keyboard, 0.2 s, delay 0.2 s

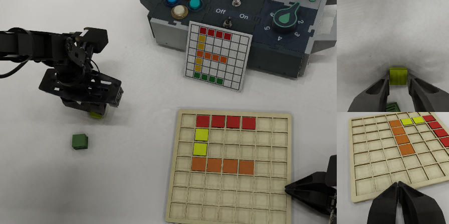R 110 711 183, -79 54 29, 35 1 94, 0. L -251 710 362, 0 100 0, 96 0 -29, 22. Camera 729, -13 89 43, 99 14 0

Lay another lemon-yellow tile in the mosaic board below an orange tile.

L> r21 x8
